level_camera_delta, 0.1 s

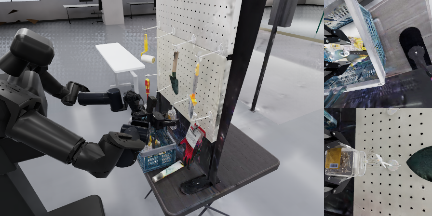R 58 593 858, 86 18 48, 49 0 -87, 63. L -106 743 1002, 35 94 -3, 94 -35 4, 39. Camera 889, 0 53 85, 100 0 0

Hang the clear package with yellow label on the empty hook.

R493490497501500499459 L485481507508506495501
